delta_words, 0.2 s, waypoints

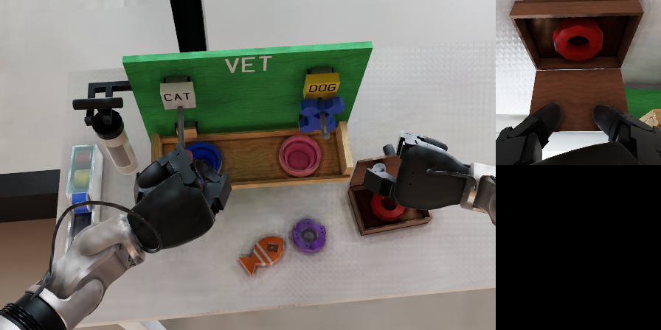R 216 690 332, -12 76 64, -99 -1 -17, 33, tips -12 62 129, -13 103 126, -47 42 59. L -83 594 284, -8 39 92, 100 2 8, 32, tips 7 64 125, 9 104 132, 45 42 55. Camera 776, 0 90 44, 100 0 0

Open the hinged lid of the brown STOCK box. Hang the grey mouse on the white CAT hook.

R right 0 tipaway 0 open 7t500501500i500500500m500500500 L up 2 away 2 tipaway 0 close 19t500499500i500501500
